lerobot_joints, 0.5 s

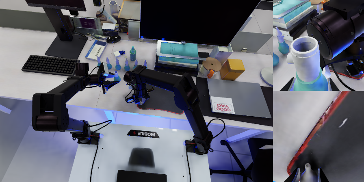R joints 54 128 103 -74 -4 24, 219 19 17, -18 -10 -98, 49 -87 -1, 22. L joints 5 74 37 -6 70 46, 290 164 150, 31 -92 -26, -95 -32 0, 38. Camera -156 32 819, 49 2 -87, 7 -100 1
{"right_j1.pos": 53.6, "right_j2.pos": 128.0, "right_j3.pos": 102.9, "right_j4.pos": -73.7, "right_j5.pos": -3.5, "right_j6.pos": 24.1, "right_grip.pos": 25, "left_j1.pos": 4.8, "left_j2.pos": 74.1, "left_j3.pos": 36.7, "left_j4.pos": -6.5, "left_j5.pos": 69.6, "left_j6.pos": 45.9, "left_grip.pos": 43}

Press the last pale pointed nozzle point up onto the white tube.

{"right_j1.pos": 53.0, "right_j2.pos": 121.0, "right_j3.pos": 95.1, "right_j4.pos": -66.6, "right_j5.pos": -4.4, "right_j6.pos": 20.2, "right_grip.pos": 0, "left_j1.pos": 4.8, "left_j2.pos": 74.1, "left_j3.pos": 36.7, "left_j4.pos": -6.5, "left_j5.pos": 69.6, "left_j6.pos": 45.9, "left_grip.pos": 0}
